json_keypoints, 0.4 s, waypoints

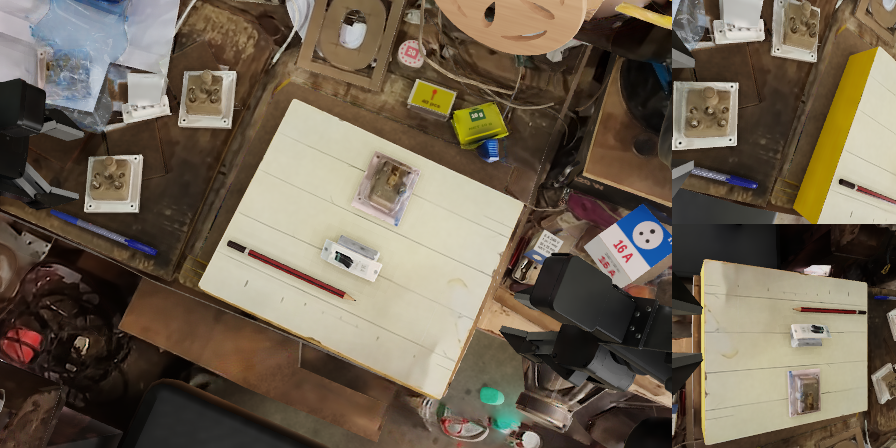R 372 -210 169, 2 53 -85, 100 -4 0, 29. L 351 312 77, 20 -50 -84, -93 -38 0, 67. Camera 237 -66 930, 19 8 -98, 39 -92 0
{"right": {"points": [370.1, -273.7, 270.9, 347.6, -208.9, 169.3, 397.0, -210.9, 169.2]}, "left": {"points": [327.0, 372.0, 177.7, 310.7, 295.5, 76.7, 391.7, 328.7, 76.4]}}

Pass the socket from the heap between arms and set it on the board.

{"right": {"points": [369.9, -273.8, 270.7, 347.3, -209.0, 169.1, 397.2, -211.0, 169.0]}, "left": {"points": [332.1, 358.3, 133.8, 315.9, 281.7, 32.9, 396.8, 315.1, 32.5]}}
